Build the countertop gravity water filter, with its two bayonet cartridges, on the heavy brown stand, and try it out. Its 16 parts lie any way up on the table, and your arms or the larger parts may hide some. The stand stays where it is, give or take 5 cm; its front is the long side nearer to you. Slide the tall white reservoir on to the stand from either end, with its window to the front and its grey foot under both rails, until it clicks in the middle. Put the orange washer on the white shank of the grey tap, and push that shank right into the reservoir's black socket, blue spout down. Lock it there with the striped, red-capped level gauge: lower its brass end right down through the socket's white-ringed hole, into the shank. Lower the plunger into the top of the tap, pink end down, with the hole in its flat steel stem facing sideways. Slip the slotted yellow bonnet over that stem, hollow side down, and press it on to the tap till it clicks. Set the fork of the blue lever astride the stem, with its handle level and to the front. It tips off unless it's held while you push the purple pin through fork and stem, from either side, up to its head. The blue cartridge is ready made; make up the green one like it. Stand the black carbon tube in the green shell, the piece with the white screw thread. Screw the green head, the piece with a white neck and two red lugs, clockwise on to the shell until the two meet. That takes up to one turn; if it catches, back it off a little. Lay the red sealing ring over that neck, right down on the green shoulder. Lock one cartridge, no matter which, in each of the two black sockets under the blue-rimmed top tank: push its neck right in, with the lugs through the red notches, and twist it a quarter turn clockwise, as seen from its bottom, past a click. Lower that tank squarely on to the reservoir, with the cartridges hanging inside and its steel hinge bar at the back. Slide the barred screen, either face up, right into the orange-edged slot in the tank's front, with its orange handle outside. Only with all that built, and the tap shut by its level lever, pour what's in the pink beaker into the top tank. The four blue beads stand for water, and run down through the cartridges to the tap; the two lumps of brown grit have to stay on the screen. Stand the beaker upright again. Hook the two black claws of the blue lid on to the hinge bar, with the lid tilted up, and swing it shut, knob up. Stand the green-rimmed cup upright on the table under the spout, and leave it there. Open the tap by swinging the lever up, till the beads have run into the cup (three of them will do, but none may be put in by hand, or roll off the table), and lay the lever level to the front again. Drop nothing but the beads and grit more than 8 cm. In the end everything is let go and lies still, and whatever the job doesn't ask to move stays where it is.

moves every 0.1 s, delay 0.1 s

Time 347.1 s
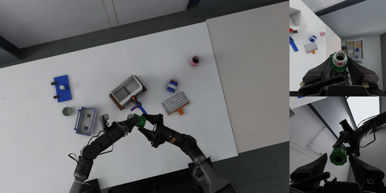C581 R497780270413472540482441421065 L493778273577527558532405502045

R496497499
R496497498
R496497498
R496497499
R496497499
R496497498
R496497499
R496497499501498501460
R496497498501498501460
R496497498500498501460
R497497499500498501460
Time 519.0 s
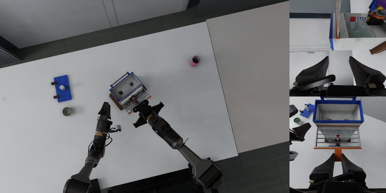C581 R499824287468585541579500562020 L455824294517504598497600497061

hold
R499500502
R497500504
R496500505
R496500506
R495500507
R496500507
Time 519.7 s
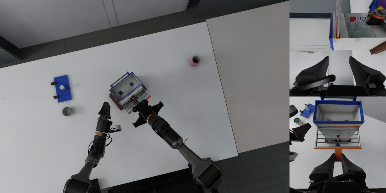C581 R498824288468585541578500562020 L455824294517504598497600497061

R496500507
R496500506
R496500505
R497500503
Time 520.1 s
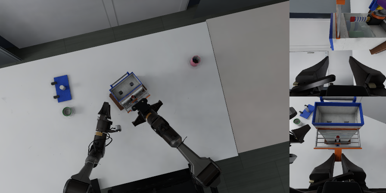C581 R497825289468585541578500562020 L455824294517504598497600497061

R498500503
R499500502
R499500502
R499500502
R499500502
R499500502
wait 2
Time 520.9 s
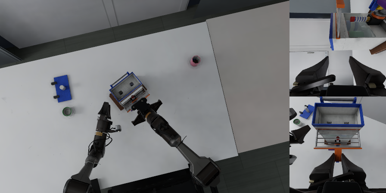C581 R497825290468585542578499562020 L455824294517504598497600497061

hold
hold
hold
R497500503
R494500507
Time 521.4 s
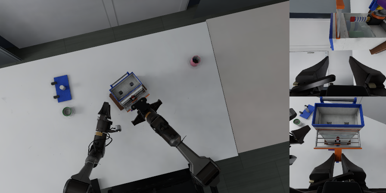C581 R496824290468585541578499562020 L455824294517504598497600497061

R492500509
R492500509
R493500508
R493500508
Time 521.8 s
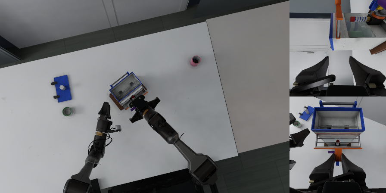C581 R494824293468585542578499562019 L455824294517504598497600497061

R493500508
R493500508
R493501508
R493501508
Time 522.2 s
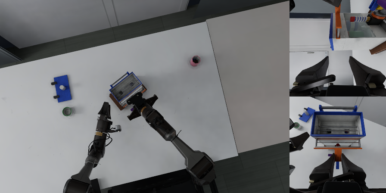C581 R491824296468585542578499562019 L455824294517504598497600497061

R495501505
R496501504
R496501504
R496501504
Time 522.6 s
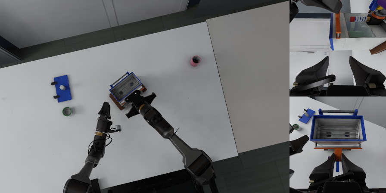C581 R490824298468585542578499562019 L455824294517504598497600497061

R495501505
R495501505
R495501505
R497501502
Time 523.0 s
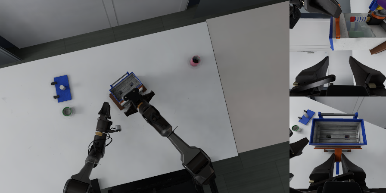C581 R488824300468585542578499562019 L455824294517504598497600497061

hold
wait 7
R499501501
R498501502
R498501502
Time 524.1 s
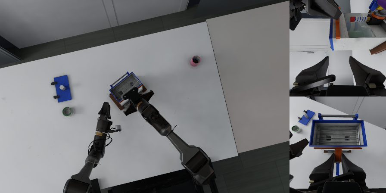C581 R487824301468585541578499562020 L455824294517504598497600497061

R499501501
R499501501
R499501501
R499501501
R499501501
R499501501
R499501501
R499501501
R499501501
R499501501
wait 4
R499501501500500500522
R499501501500500500522
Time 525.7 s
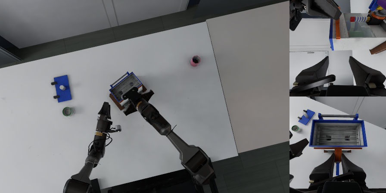C581 R487824301468585541578499562022 L455824294517504598497600497061

R500501500500500500517
R502499498
R503499498
R503499497
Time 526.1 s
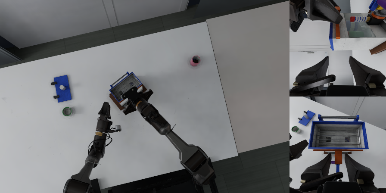C581 R486825302467585542578499562040 L455824294517504598497600497061

R503499497
R503499497
R503499497
R503499497
R503499497
R503499497
R502499498
R502498499
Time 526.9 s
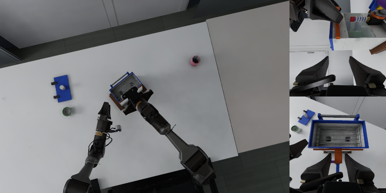C581 R487825302468585541578499562040 L455824294517504598497600497061

R501498499
R500497500
R500497500
R500497500
R500497500
R500497500
R500497500
R500497500
R502492497 L499500493499500499500
R504487495 L498500487
R508475490 L494501480497498492500
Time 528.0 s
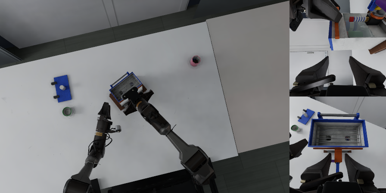C581 R487825301468586541578499562040 L455825293517505598497600496061

R512467486501500502500 L490499477495496486500
R510470487 L490496482496496486500
R518479494506502508500 L488499484495494484500
R529490501509505512500 L485504484493493482500
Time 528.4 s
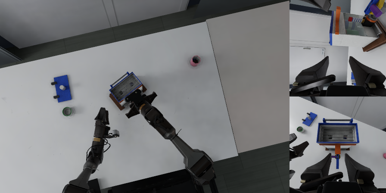C581 R491815297466584542578500562040 L452826287514508599509599491061

R536501510510508513500 L483508484493492481500
R537506517510509512500 L483509486493492482500
R534508519509509511500 L484508489494492484500
R534512519509510509531 L485507491494492485514
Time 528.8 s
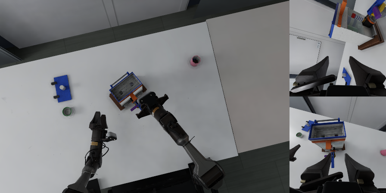C581 R503816299461576552583505555040 L447828282507513599528595486061

R534513520509511508531 L484507491495492485514
R534514521509511507517 L484508491495492486507
R534514522508511507500 L484508491495491486500
R534515522508512506500 L483509492495491485500
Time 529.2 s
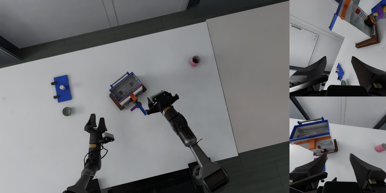C581 R515822304462568562589508545071 L442831279501518598543589483074

R534515522508512505500 L482509493495490485500
R534516522508512504500 L482509493496490485500
R535518523508512504500 L482509493496490486500
R535520523507512503500 L482509493496490486500
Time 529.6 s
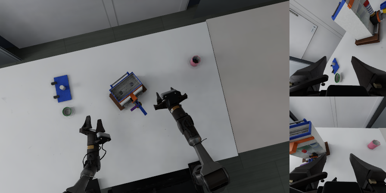C581 R526827310468561572594510534071 L437834277494523597558580485074

R535522524507512502500 L483510494496490486500
R534523524507511502500 L483510494497490486500
R534523523507511502500 L483510494497489486500
R534523523507511501500 L482511495497489486500
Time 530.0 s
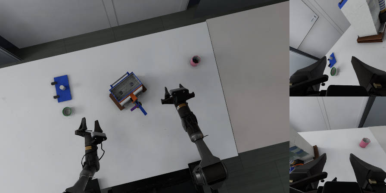C581 R537835317477555580597510521071 L432837276487527595570571490074

R533522523507511500500 L483512495497489486500
R533522524507511499500 L483513495497489486500
R534522524508511498500 L483515495497489486500
R535523524508511498500 L483516495497488486500
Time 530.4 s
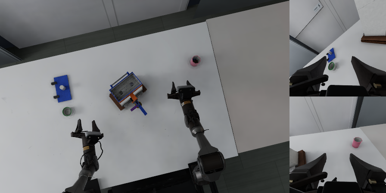C581 R547842325487550586599509510071 L426839275480530593580559498074

R534523524509511498500 L483516495497488487500
R533522525510511497500 L483515496497488487500
R532520527511511496500 L483515497497488487500
R530516528512510496500 L484513498498488487500
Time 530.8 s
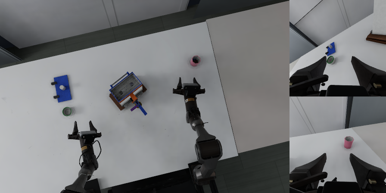C581 R558851332498543590600506499071 L421843273472536589587548508074

R529514532514509496500 L482514500500486485500
R527514534516509495500 L480514502501484483500
R518508524512506496500 L486510503501489487500
R512505524508504497500 L486510503501488487500
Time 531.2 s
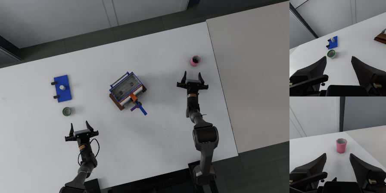C581 R566858341509531595599502490071 L415848272465541584591534521074

R509503528506502498500 L484512504501486486500
R507501523504502499500 L481515505502483484500
R505501512502501499500 L479516506503482483500
R503501504 L480516508504482483500
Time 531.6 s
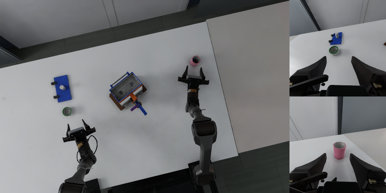C581 R568859349512526596599502488071 L409852273458545579591521536074

R503502501 L483514510504483484500
R503503501 L488511509503487488500
R503503501 L491509509502492492500
R503502501 L493508509501495495500
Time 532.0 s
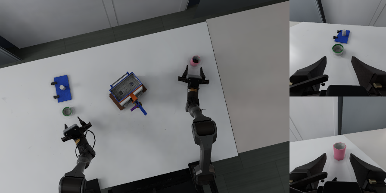C581 R568859349512525596599502488071 L403856275452549573585506552074

R503503501 L494506509501497496500
R503503501 L496505509501498497500
R503502501 L497505509501499497500
R503502501 L498504510501499498500
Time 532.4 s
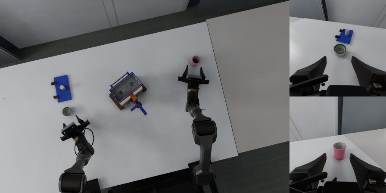C581 R568859349512525596599502488071 L401859277450550571582502557074

R503502501 L498504510501499498500
R503502501 L499502508
R503502501 L500501506
R503502501 L501500505
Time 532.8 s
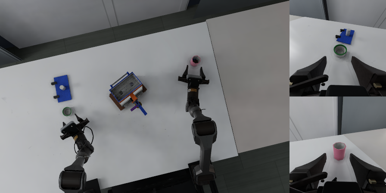C581 R568859349512525596599501487071 L400860279449550570581501558074

R502501501 L502500504
L502500504
L502500504
L502500504
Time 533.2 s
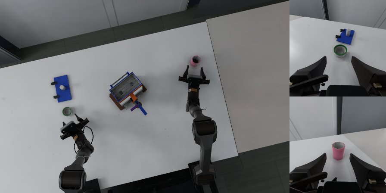C581 R569860349512526596599501487071 L399860279449550570581501558074

L502499504
L502499504
L502500503
L501500503
L501499503
L501500503
L502500503
L502500502
L501499502
L501499502
L501499502
L502500502
R501501505501496500500 L495504512500502499500
R502501509501493500500 L490507521500504500500
R502501508501494500500 L491506519500504500500
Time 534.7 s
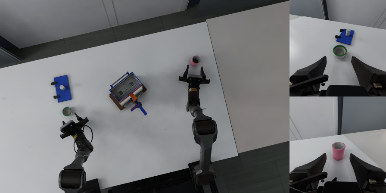C581 R569860350510525596599500489071 L398861281450550571582500558074

R502502512500491501500 L493507516
R502504516499488501500 L494507514
R502505515499488501500 L495507512
R500506513499492501500 L496505510
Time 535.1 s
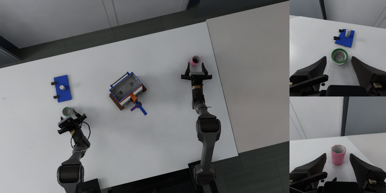C581 R571860355500524597600500500071 L395864286452551572583501555074

R498506511498496501500 L497504508
R497505510 L497503507
R498504509 L497503507
R498504508 L498502505
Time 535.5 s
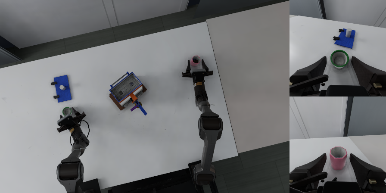C581 R571861359495524597600499506071 L394865288452551572583501555074

R498505508 L500501503
R498505507
R498504505
R498503503
